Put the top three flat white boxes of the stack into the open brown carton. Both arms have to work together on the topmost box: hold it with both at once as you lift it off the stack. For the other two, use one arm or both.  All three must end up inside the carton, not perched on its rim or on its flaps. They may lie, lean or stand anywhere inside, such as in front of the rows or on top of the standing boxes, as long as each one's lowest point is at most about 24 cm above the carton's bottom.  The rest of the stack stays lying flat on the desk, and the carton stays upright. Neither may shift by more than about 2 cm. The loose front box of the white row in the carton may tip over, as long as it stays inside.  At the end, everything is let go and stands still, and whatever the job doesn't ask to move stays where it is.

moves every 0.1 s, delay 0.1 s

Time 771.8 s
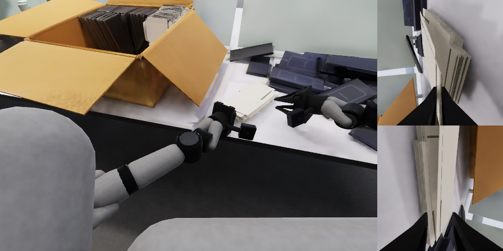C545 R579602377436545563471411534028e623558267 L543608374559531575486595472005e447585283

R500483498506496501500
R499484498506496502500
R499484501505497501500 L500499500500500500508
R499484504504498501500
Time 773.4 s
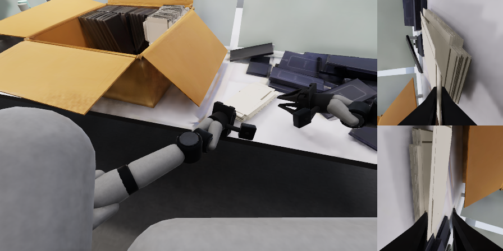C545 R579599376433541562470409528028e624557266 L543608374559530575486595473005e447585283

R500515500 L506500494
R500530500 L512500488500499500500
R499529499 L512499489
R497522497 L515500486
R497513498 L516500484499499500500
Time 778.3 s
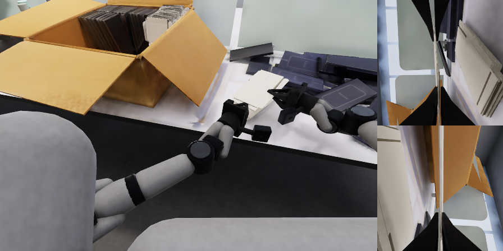C545 R572592383427504568496400502003e614574271 L550592367560503580498600497003e450588280

R499498500502500504506 L500493499503500498500
R499503500 L500499499
L500499499
L500498500
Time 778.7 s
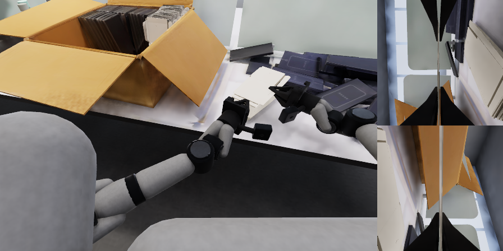C545 R572591383427500568499400500002e612578271 L550591367560501580500600499002e450588280

L500498500
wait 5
R501500500500500500514 L500499500501500500505
R501500500500500500510
R504501497500500499515
R508502493500500499509e496512491
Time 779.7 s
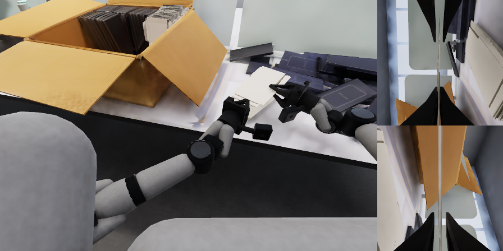C545 R571590383427499568500400499016e612578270 L550590367560500580500600500002e449588280

R514501488496501496513e503507484 L491489505
R518504485492502492508 L482478511500498500500
R517505481490500490505 L475472516500497501500
R518505490493502492500 L483481512
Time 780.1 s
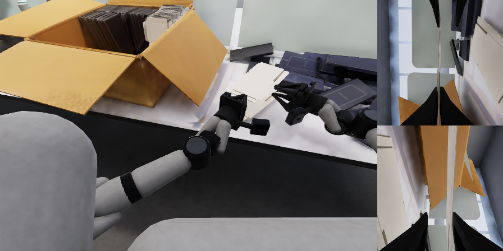C545 R574590378426506567496400504028e614579266 L546585369560498580502600501002e448587280

R512505495493502491500 L482481512500498501500
R506504496492501491500 L479480513498497501500
R507503495490500489500 L475473516499497501500
R508502498493501492500 L483480512
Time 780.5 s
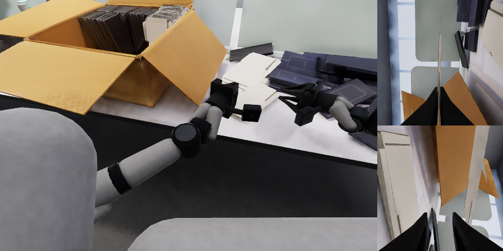C545 R578591375428521566485402514028e619573262 L539577374558499582502600500002e443583281

R505500500494501492500 L484483511500498501500
R504501501493501491500 L481480512499498501500
R503499501491501489500 L477472515500497501500
R503499502494501492500 L483479511
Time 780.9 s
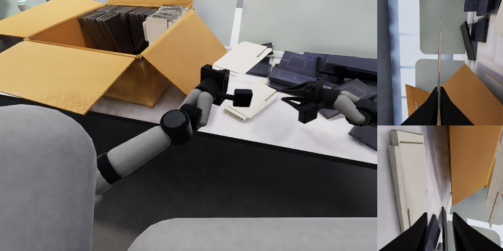C545 R580591375432537563473407525028e622567262 L530567380554498584502600501002e439579282

R501500500498500496500 L483484508499498501500
R502503500 L477483510498498501500
R502504499 L470476514499497501500
R501504499 L482484508
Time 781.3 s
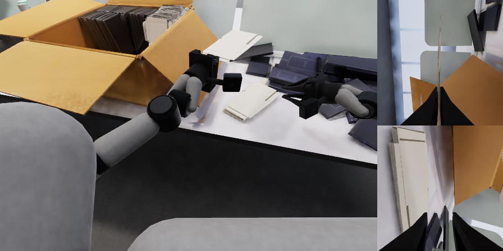C545 R579589376432539563471408526028e623564263 L522560384552498586502600501002e435574283

R501503499 L481490505499498502500e488483500
R502503499 L474489507499497502500e484480497
R501502500 L465484510499495502500
L476486507500496501500
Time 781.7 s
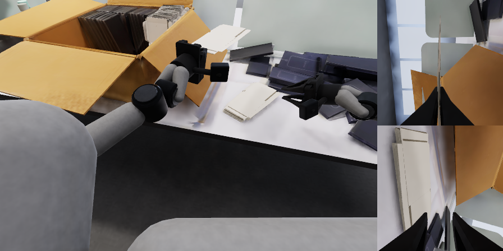C545 R580590375433540563470408526028e623564262 L515557386549501587501600499002e431569282

L478489505500497501500
L471489507499497501500
L462486509499495501500
L476492505499497501500e488480495
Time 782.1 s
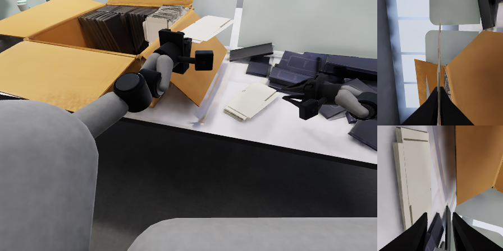C545 R580590375433540563470408527028e623564262 L504551389545500589500600500002e427565280

L479494504498498501500e489480495
L471489506499497501500
L462484509500495502500
L475491506500496501500
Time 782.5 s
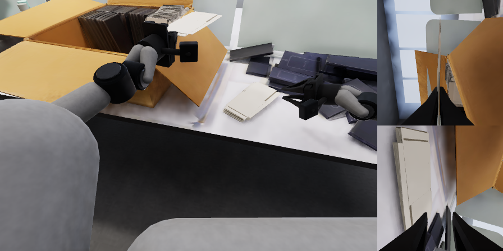C545 R580590375433540563470408527028e623564262 L494547391542502591500600498002e422558278

L475495506499497501500
L469491507499496500500
L458489510499494501500
L474496506499496501500e493481495
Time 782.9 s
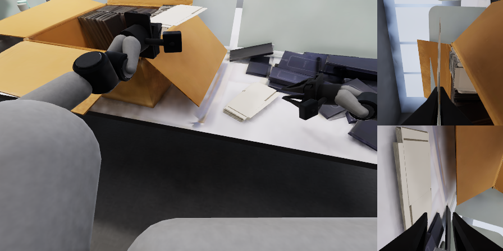C545 R580590375433540563470408527028e623564262 L483543393537502593500600498002e419553275

L474500505496497502500e493477493
L468498505493497503500
L458493507493495505500
L472494505495496504500
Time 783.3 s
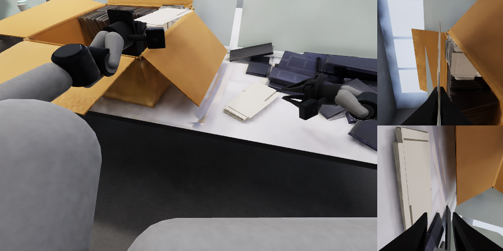C545 R580590375433540563470408527028e623564262 L472543396534508594498600492002e417546273

L474499503494497503500
L468501504492497503500
L456498506492495505500
L471497504495497504500
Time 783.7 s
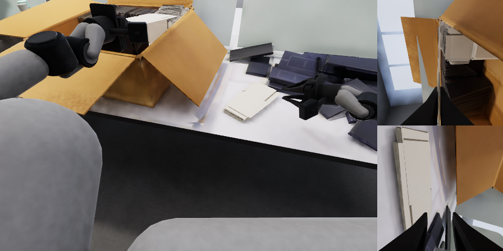C545 R580590375433540563470408527028e623564262 L458544398528519594494598482002e415539270

L474497503494497503500
L468499504492497503500
L460497506492495505500
L467498506489496506500
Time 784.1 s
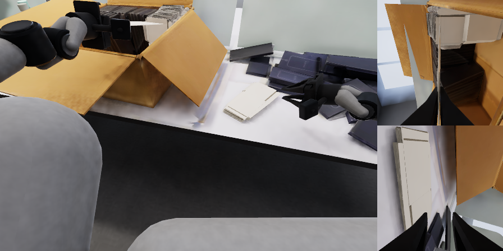C545 R580590375433540563470408527028e623564262 L449545399525527593491596474002e415535269

L476502505485498506500
L487504506483498506500
L499507506483499507500
L507508506482501507500
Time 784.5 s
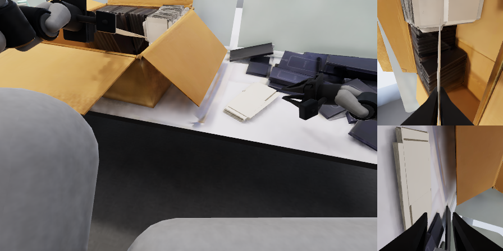C545 R580590375433540563470408527028e623564262 L440547402517551584483586452002e416534273

L506510506482501506500
L504508506483500506500
L507508506483500506500
L508512506482500506500
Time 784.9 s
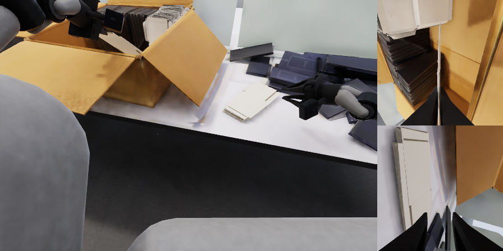C545 R580590375433540563470408527028e623564262 L442554404512572568476568431002e421535282

L510513506482500506500
L508506505489500504500
L508504504492501503500
L503507503490500504500
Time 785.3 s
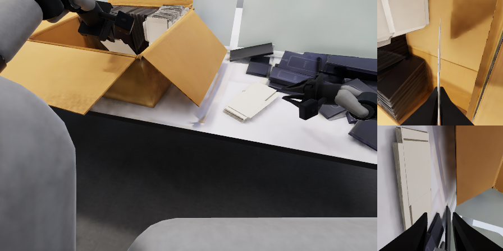C545 R580590375433540563470408527028e623564262 L445559406508584554471554421002e428536290

L503509503489500504500
L506505502492501503500
L504501501497500502500
L501502501
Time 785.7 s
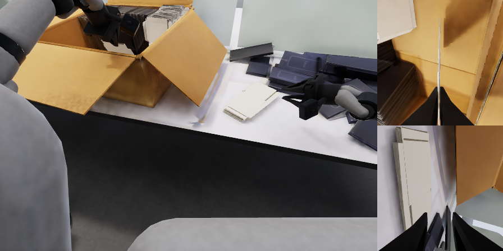C545 R580590375433540563470408527028e623564262 L446563407505589545469544415002e432535295

L499505501499499501500
L499506501
L500507500
L498504500e502495501
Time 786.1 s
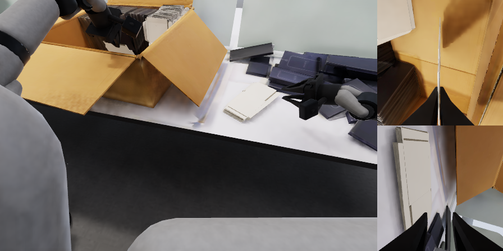C545 R580590375433540563470408527028e623564262 L446564407504590544468543415002e433535295

L498503500e501494501
L497499500
L498497499
L497497500
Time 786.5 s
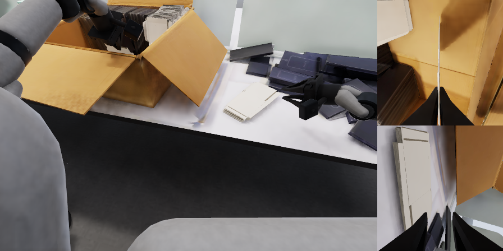C545 R580590375433540563470408527028e623564262 L447566407503590543468542415002e433535296

L497498500
L498498500
L499498500
L499498499
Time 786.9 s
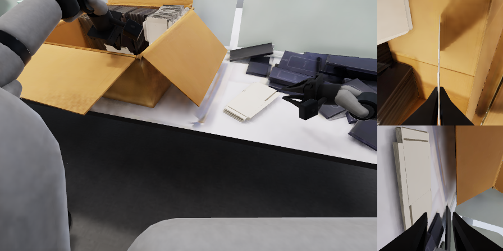C545 R580590375433540563470408527028e623564262 L446566407503590543469542415002e433534295

hold
hold
hold
hold
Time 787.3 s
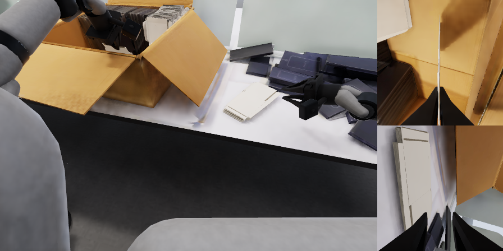C545 R580590375433540563470408527028e623564262 L446566407503590543470542414002e433534295

L501500500499501500514
L501499500499501500514
L501497499500500500510
L501496498
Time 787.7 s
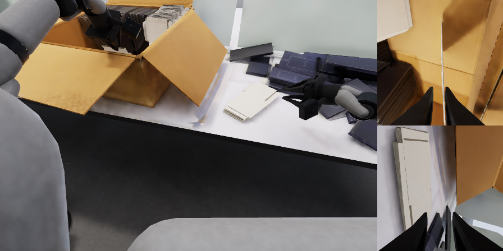C545 R580590375433540563470408527028e623564262 L446565407503590543470542415014e433533295

L501484492501501499500
L499472487502500499500
L497468485
L502473487508500496518
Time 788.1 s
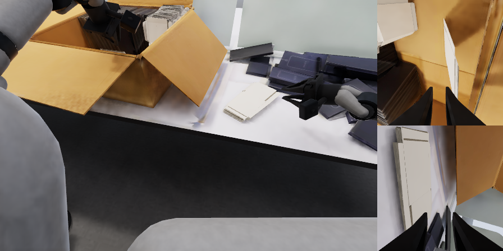C545 R580590375433540563470408527028e623564262 L447559404505589545469544416014e430532292

L510478489515501492518
L518489488515502492516e480494472
L522498487511502494507e485495477
L519499490508502497500
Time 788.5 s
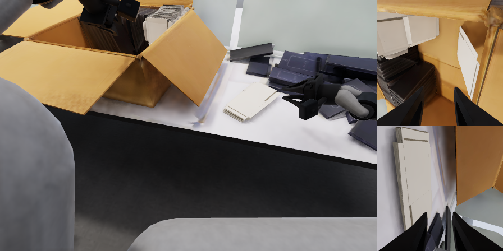C545 R580590375433540563470408527028e623564263 L454549399514578560472562426035e424529283

R501502510499504500500 L522502492506503497500
R502504520498507499500 L526505491506504497500
R501504526497508499500 L534505490507505496500
R502500519499506499500 L524504493504503497500
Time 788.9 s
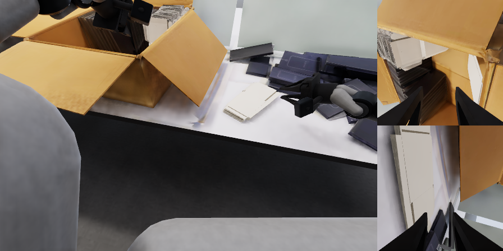C545 R580592380437543565471410531028e622565264 L465547396521570568471571436036e421528279

R502499520499506499500 L520507493503502498500
R502503523498508499500 L526509492505503497500
R502504527498509499500 L536512489506505497500
R500501517499505500500 L521510494504502498500
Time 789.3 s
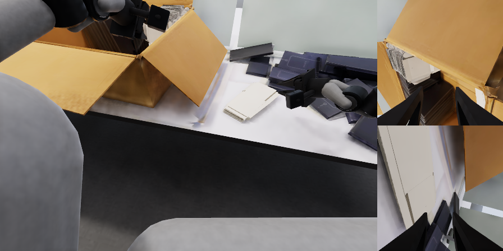C545 R582594388445546570472411536028e619567269 L477549392528564571471577442036e420530278

R501501518499505500500 L518512495503501499500
R502503522498507499500 L523515493504501499500
R501504526497509499500 L533522489503503498500
R499501518499506500500 L523516493502502498500
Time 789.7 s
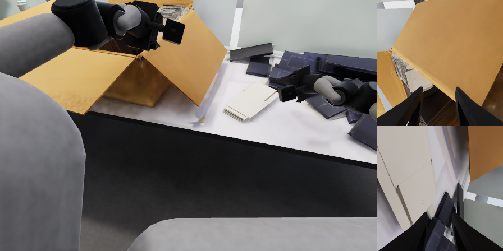C545 R583595397454549574475413542028e615569274 L488555388531559574472580448036e421533279

R500500519499506499500 L521514495503502498500
R502504522498507499500 L525515494504502499500
R500504526497508499500 L534522489503503498500
R499501518499505500500 L524516492502502498500
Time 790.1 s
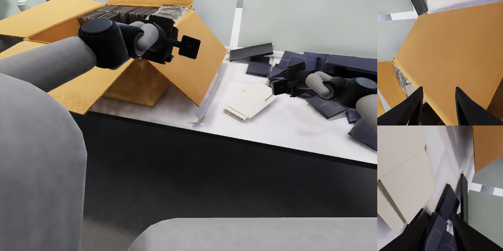C545 R584597404461551577477414546028e612570279 L495559386533556576472583451036e422538281

R499500518499505499500 L523513494503502498500
R501504521498507499500 L526515494504501498500
R500505524497509499500 L535521489504503497500e510513510
R497501516499505500500 L524515492502502498500e507506507
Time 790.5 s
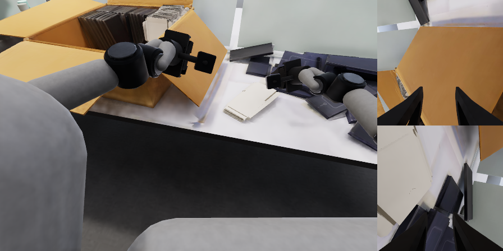C545 R585599413471554579481416551028e607571285 L508568382538552577473586456036e424544284

R497504512500503500500 L521510495503502499500
R500510510499503499500 L522506499506501499500
R500513510499503500500 L532517492505502498500
R496507508 L523516493503501498500
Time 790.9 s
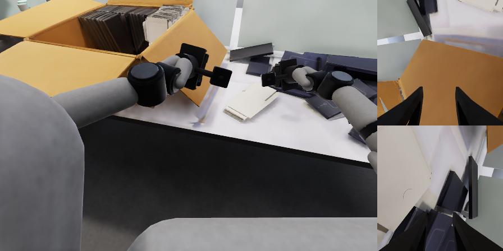C545 R586602416475556579482417553028e603571289 L516571379540548578473588461036e428548286

R497507505 L519517496503501497500
R497511502 L521521497504502497500e512514507
R496517500 L526527495503503497500e515517508
R495512500 L519519495502502498500
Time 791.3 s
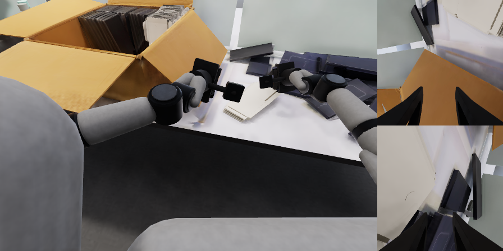C545 R586605418476556580483417553028e600571291 L525580376544543579475590465036e432554289

R495504500 L516516499503502497500
R496500500 L517525499504503496500
R497500500 L521535496503504496500
R497500500 L517528494501504497500
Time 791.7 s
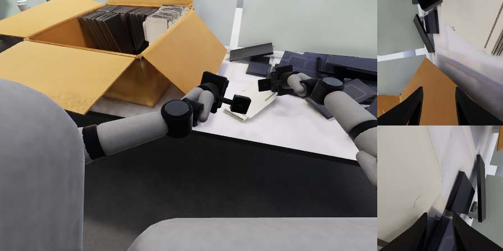C545 R586608418476556579484417553028e600572291 L532589375549536579478593471036e437562290

R497500500 L516523497502504497500
R497500500 L517523498503504496500
L517527497502504496500
L514522497501503497500
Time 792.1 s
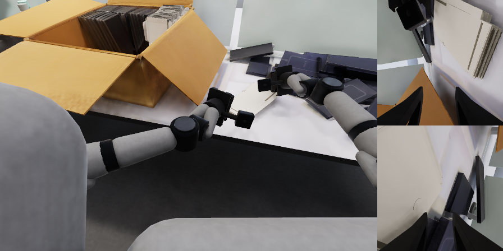C545 R585608418475555580483417553028e599572291 L538598374554532578481595474036e441569290

L509512499
L508509500
L507510501
L507513500
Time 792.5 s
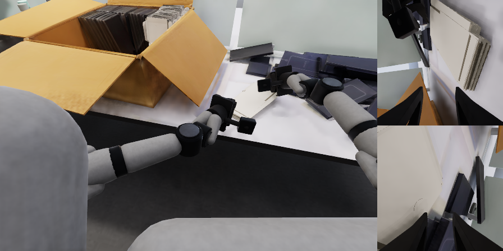C545 R585608418475555580483417553028e599572291 L540602375555531578482595475036e443572290

L506511500
L506509499
L506509499
L506510499
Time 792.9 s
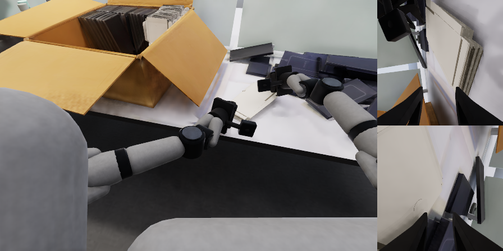C545 R585608418475555580483417553028e599572291 L542605376555530578482595475036e445574290

L506510499
L505507499
L503504498
L503502498
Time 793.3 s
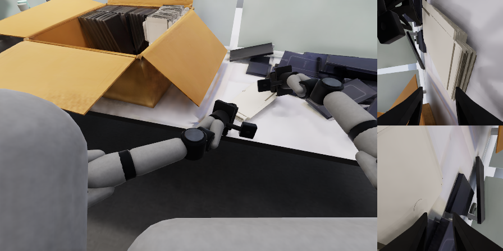C545 R585608418475555580483417553028e599572291 L543607376555531578482595475036e447575290

L502502498
L502503498
L502502498
L501502499
hold
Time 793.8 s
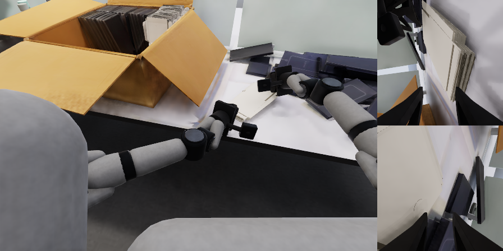C545 R585608418475555580483417553028e599572291 L543607376555530578482595475036e447576290

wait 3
R502502498500501500500 L502502501
R504504496500502500500 L504503503
R504504497 L504502502
R506505497 L504500502
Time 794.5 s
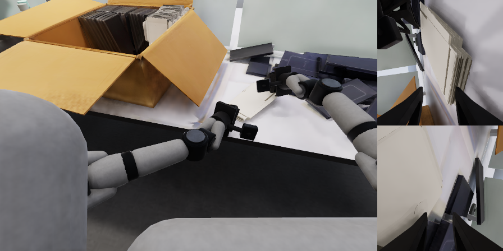C545 R584608418475555580484416552028e599572291 L544609376556531577482595475036e448576290

R508504497500503500500 L503501503
R508505496499503500500 L502502503
R507505496499503500500 L501500502
R508506495499503500500 L500498501
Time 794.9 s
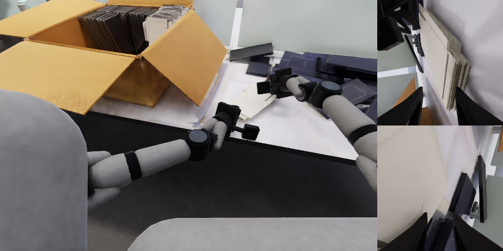C545 R585609417476555580484416553028e600573290 L545610376556531577482595475036e449577291

R508507495 L499498501
R507507496 L499498502
R506505498 L499498502
R506505498
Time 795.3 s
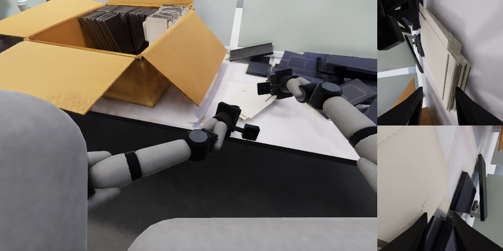C545 R586610416477554581485416552028e601574289 L546610376556531577482595475036e449577291

R506505498
R505504498
R505504498
R503504499
R503503499
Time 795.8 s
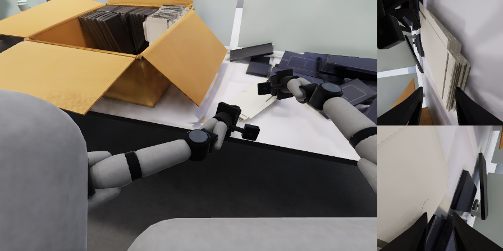C545 R586610416478555581486416553028e601574288 L545610376556531577482595475036e449577291

R502503499
R502503499
R501503499
R501503499
R501502499
R500502498
R499503497
R497503495
R494503493
R491503491
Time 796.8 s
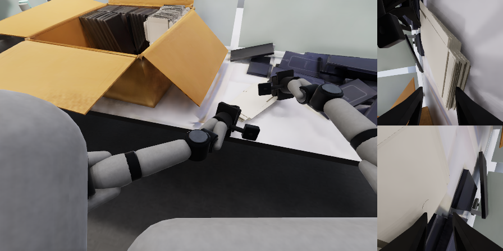C545 R587610415479554581486416552028e601575287 L546610376556531577482595475036e449577291

R489504490
R487504490
R485504489
R486504492
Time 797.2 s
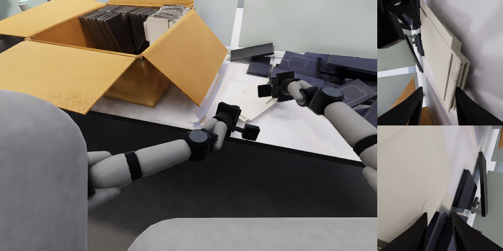C545 R586610413480554582487416552028e603576284 L546610376556531577482595475036e449577291

R486504492
R486504492
R485505491
R485504492
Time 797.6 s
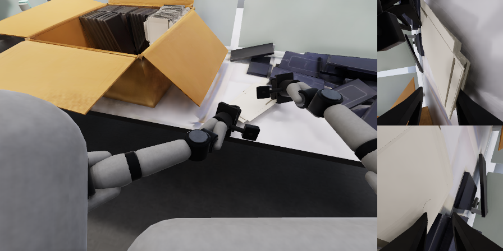C545 R585610411480554582487416552028e604578282 L546610376556531577482595475036e449577291

R484504491
R484504491
R486505493
R488505496
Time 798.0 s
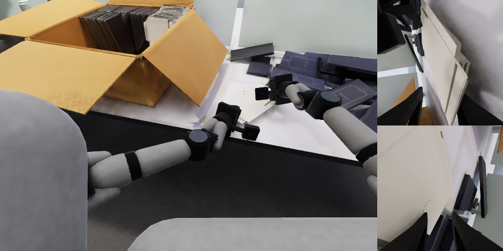C545 R583610409480554582487416552028e605578280 L546610376556531577482595475036e449577291

R489505496
R489504496
R489504497
R489504497
R490504497
R490504497
R490504497 L498500498
R490504497 L496500495
R490504497 L495500495
R492504498 L495498496
